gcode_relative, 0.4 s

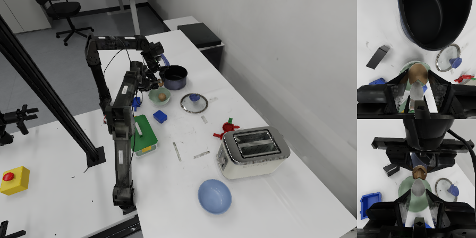R 300 211 123, 58 40 -71, 79 -50 36, 34. L 350 266 109, 23 -22 -95, 77 -55 32, 48. Camera 123 -568 798, 24 58 -78, 92 -39 0

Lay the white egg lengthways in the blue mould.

T1 G91 G1 X-0.6 Y1.1 Z0.0 A0.2 B0.0 C0.3 S0.0
T2 G91 G1 X-0.2 Y-0.1 Z-0.3 A0.0 B0.0 C0.0 S4.6
